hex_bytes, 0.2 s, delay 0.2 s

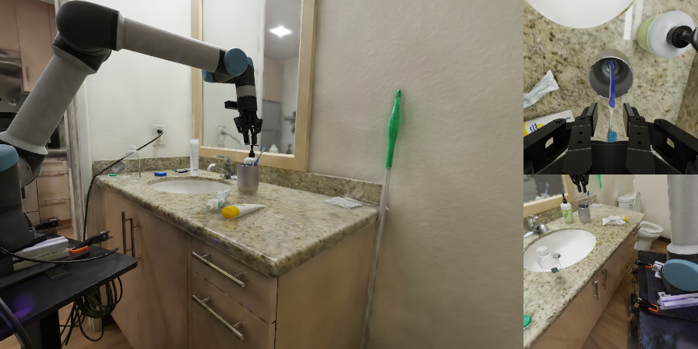R -42 24 994, 12 99 -12, 67 0 74, 30. Camera 230, 1 15 99, 100 -3 0

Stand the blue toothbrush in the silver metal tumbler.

8017FB7C9800800800265
